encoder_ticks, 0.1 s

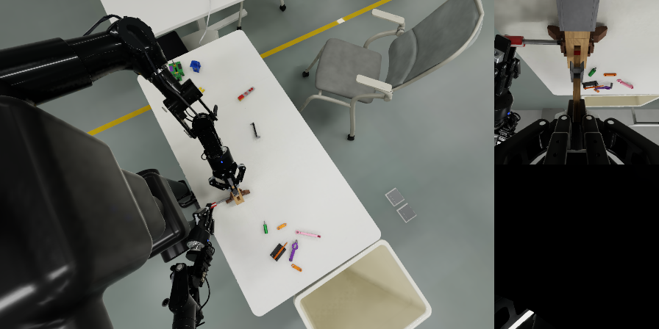R joints 2 -23 8 76 -85 -23 8, 156 -60 48, 48 64 -60, 1 68 74, 17. L joints -64 10 10 -80 127 -2 -16, 274 -60 157, -3 -73 -68, 100 -4 -1, 10. Camera 280 -142 846, 11 21 -97, 89 -46 0
2067,1781,2138,2917,1083,1786,2141,17,1314,2167,2162,1139,3493,2027,1869,10

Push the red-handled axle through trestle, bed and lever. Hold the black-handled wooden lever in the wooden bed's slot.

2078,1778,2140,2925,1084,1793,2126,3,1314,2166,2163,1140,3491,2028,1869,0
